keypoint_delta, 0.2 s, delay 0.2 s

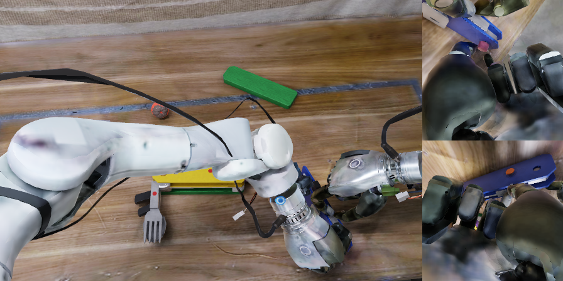R 233 821 396, -16 97 -19, 79 1 -61, 0, tips -3 -155 237, -5 -159 236, 5 -144 145, 30 -140 147, 46 -147 132. L 221 847 348, 62 69 39, 38 18 -91, 21, tips -45 149 232, -43 179 230, -22 150 141, 1 149 140, 15 160 128. Camera 881, 0 82 57, 100 0 0

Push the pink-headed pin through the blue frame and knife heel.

R500504498501499498501499498t500500500l500500500 L493500497500500495498499504t500500500i500500500
